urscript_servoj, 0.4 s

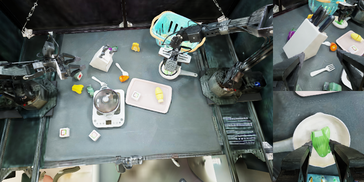R joints -33 -3 43 14 52 -105, 115 -222 41, -17 7 -98, 44 90 -1, 32. L joints 26 -44 81 6 -18 -23, 115 216 144, 36 -87 -34, -83 -47 31, 62. Camera -300 -20 808, 36 -2 -93, -7 -100 -1
servoj([-0.5680, -0.0514, 0.7440, 0.2415, 0.9022, -1.8257]) # right
rq_move(126) # right
servoj([0.4455, -0.7743, 1.4088, 0.1117, -0.3203, -0.4092]) # left
rq_move(0) # left

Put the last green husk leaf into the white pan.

servoj([-0.5611, -0.0578, 0.7468, 0.2317, 0.9000, -1.8214]) # right
rq_move(224) # right
